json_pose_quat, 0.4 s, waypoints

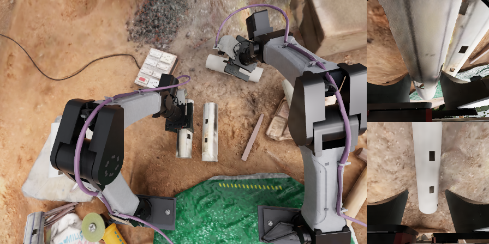R 545 -98 86, 33 38 -87, 91 -36 19, 86. L 287 125 66, -4 -27 -96, 2 -96 27, 60. Camera 153 -4 742, 24 19 -95, 5 -98 -19
{"right": {"position": [0.545, -0.098, 0.086], "rotation": [0.058, -0.784, -0.564, -0.252], "gripper": 0.086}, "left": {"position": [0.287, 0.125, 0.066], "rotation": [0.136, 0.990, 0.006, -0.023], "gripper": 0.060}}

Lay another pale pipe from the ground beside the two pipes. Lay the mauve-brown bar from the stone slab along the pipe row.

{"right": {"position": [0.545, -0.096, 0.086], "rotation": [0.063, -0.782, -0.565, -0.254], "gripper": 0.087}, "left": {"position": [0.293, 0.114, 0.080], "rotation": [0.170, 0.985, -0.005, -0.010], "gripper": 0.040}}
